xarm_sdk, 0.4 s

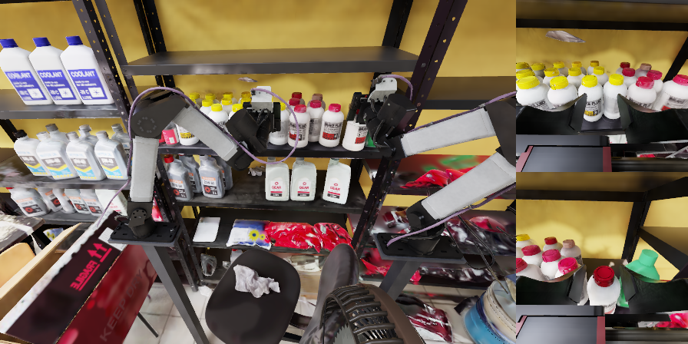R 367 -289 165, 97 3 26, 2 -100 2, 69. L 322 42 152, 96 -6 28, -6 -100 1, 63. Camera -416 -8 443, 80 9 -59, 9 -100 -3
right.set_servo_cartesian([367.2, -288.8, 164.9, 4.5, -75.0, 177.0])
right.set_gripper_position(676)
left.set_servo_cartesian([322.1, 42.3, 152.4, 1.7, -73.8, 174.8])
left.set_gripper_position(613)

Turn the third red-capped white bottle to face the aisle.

right.set_servo_cartesian([362.6, -281.0, 161.8, 2.1, -72.5, 198.8])
left.set_servo_cartesian([332.4, 2.7, 153.2, 1.5, -75.2, 173.6])
left.set_gripper_position(617)
